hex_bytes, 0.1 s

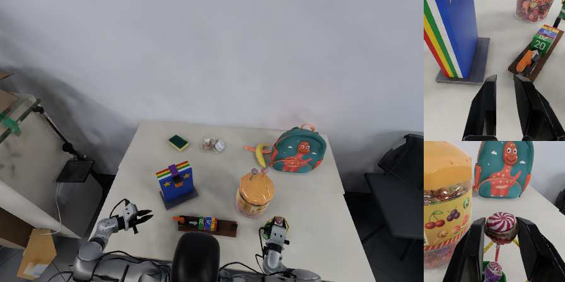R 288 856 310, 35 9 93, 93 -14 -34, 26. L -238 903 349, 82 36 45, 49 -3 -87, 15. Camera 1030, 2 77 64, 100 -3 0

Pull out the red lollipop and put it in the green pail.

7EC8027E57E87F480FB45800800800800800800D11
